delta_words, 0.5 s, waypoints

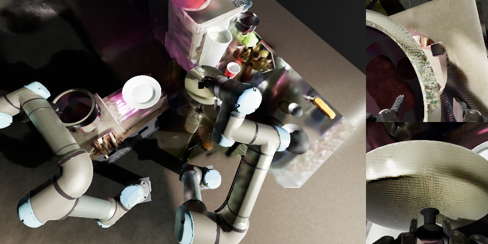R 161 542 399, -12 70 70, -98 0 -17, 35. L -663 833 326, 25 96 11, -87 28 -41, 65. Camera 1185, 8 94 34, 100 -9 0

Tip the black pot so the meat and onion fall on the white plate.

R right 0 tipaway 0 close 35 L right 9 down 30 away 4 tipaway 0 close 3
